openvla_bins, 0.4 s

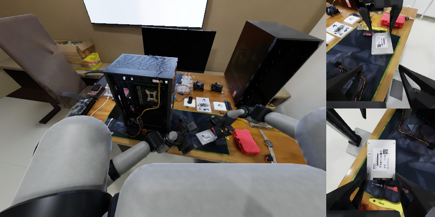R 282 138 643, -44 75 50, -36 -66 66, 69. L 145 163 605, 76 23 61, 31 70 -65, 89. Base. Camera 634, 0 -70 -72

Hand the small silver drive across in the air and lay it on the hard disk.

134 133 125 126 130 127 164 153 120 125 132 139 104 253 128 128 128
